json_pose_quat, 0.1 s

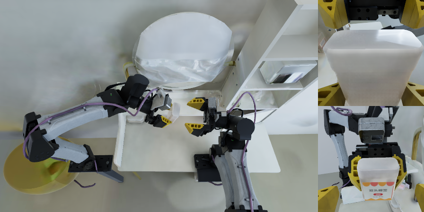R 112 -150 319, 19 98 10, 98 -19 -3, 85. L 127 -80 281, -18 -88 -44, -98 18 5, 58. Camera -172 -37 878, 50 0 -87, -1 -100 -1
{"right": {"position": [0.112, -0.150, 0.319], "rotation": [0.480, -0.525, -0.418, -0.565], "gripper": 0.085}, "left": {"position": [0.127, -0.080, 0.281], "rotation": [0.421, 0.554, -0.642, 0.322], "gripper": 0.058}}

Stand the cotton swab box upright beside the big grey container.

{"right": {"position": [0.111, -0.150, 0.321], "rotation": [0.476, -0.522, -0.419, -0.571], "gripper": 0.084}, "left": {"position": [0.127, -0.080, 0.295], "rotation": [0.433, 0.536, -0.638, 0.344], "gripper": 0.037}}
